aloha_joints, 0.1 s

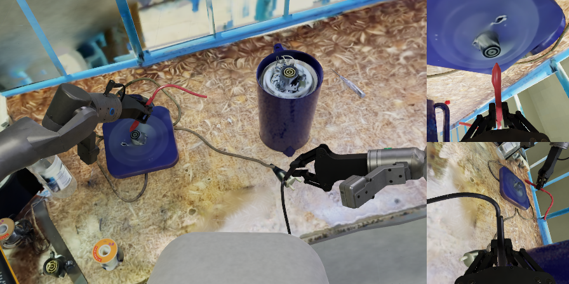R joints 98 64 -117 -99 24 -37 21, 413 -68 115, 13 92 -36, 60 22 77, 11. L joints -116 64 116 -99 93 -45 2, 557 262 124, 62 -24 -75, 55 81 20, 10. Camera -4 -9 845, 54 13 -83, 9 -99 -9
[-2.024, 1.113, 2.029, -1.724, 1.619, -0.780, 0.039, 0.13, 1.703, 1.121, -2.044, -1.735, 0.424, -0.650, 0.368, 0.15]

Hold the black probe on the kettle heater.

[-2.035, 1.110, 2.023, -1.720, 1.622, -0.784, 0.046, 0.00, 1.709, 1.122, -2.040, -1.712, 0.481, -0.655, 0.395, 0.00]
